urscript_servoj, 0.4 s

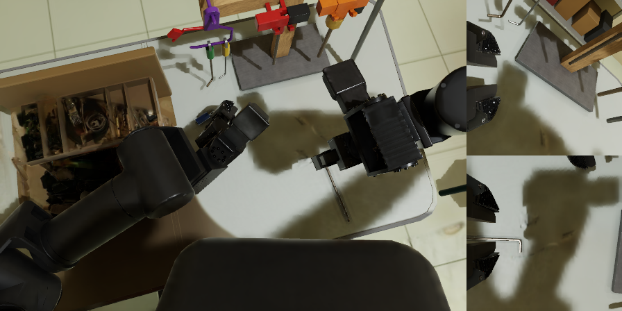R joints -111 -69 130 -140 -148 21 -66, 268 -207 97, 12 -1 -99, 14 -99 2, 26. L joints -38 30 -64 -121 49 64 29, 416 -50 33, 58 -42 -70, -77 -56 -30, 23. Camera 156 24 780, 23 -5 -97, -23 -97 0
servoj([-1.9458, -1.2054, 2.2666, -2.4478, -2.5857, 0.3749, -1.1555]) # right
rq_move(176) # right
servoj([-0.6636, 0.5286, -1.1247, -2.1081, 0.8512, 1.1104, 0.5145]) # left
rq_move(184) # left

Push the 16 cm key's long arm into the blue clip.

servoj([-1.9029, -1.2238, 2.3045, -2.4389, -2.5356, 0.3801, -1.1217]) # right
rq_move(180) # right
servoj([-0.7150, 0.5112, -1.1051, -2.0784, 0.9015, 1.1796, 0.4660]) # left
rq_move(182) # left
